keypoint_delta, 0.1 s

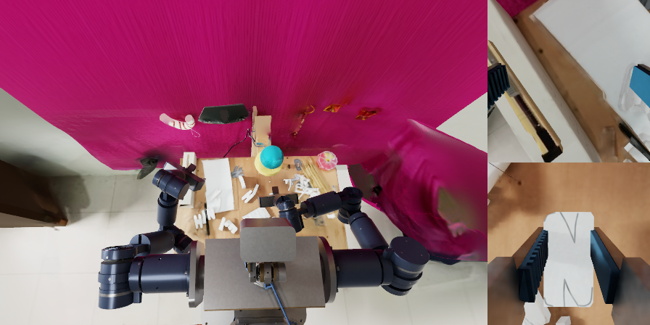R 146 1224 292, -4 95 32, 99 1 10, 28. L -212 1148 376, 22 91 34, 84 -1 -54, 84. Camera 1276, 1 93 36, 100 -1 0

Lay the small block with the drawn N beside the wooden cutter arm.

R499504503500499502491499505 L500500500496500502504500498
